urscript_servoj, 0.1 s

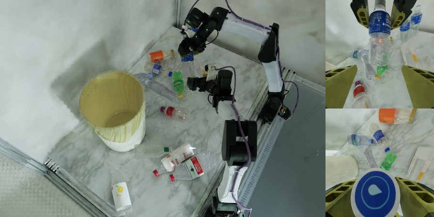R joints 12 120 124 -70 -12 37, 477 -193 218, 36 28 -89, -35 -85 -40, 60. L joints -57 115 79 14 -34 7, 372 -124 186, 87 -36 -33, -46 -83 -31, 90. Camera 128 518 1029, 29 -42 -86, -83 -56 -1
servoj([0.2033, 2.0877, 2.1686, -1.2286, -0.2159, 0.6461]) # right
rq_move(90) # right
servoj([-1.0013, 2.0002, 1.3759, 0.2368, -0.6002, 0.1221]) # left
rq_move(8) # left

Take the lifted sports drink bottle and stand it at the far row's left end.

servoj([0.1822, 2.0257, 2.0578, -1.0052, 0.0693, 0.5928]) # right
rq_move(108) # right
servoj([-0.9786, 1.8639, 1.2793, 0.0273, -0.6052, -0.1148]) # left
rq_move(25) # left
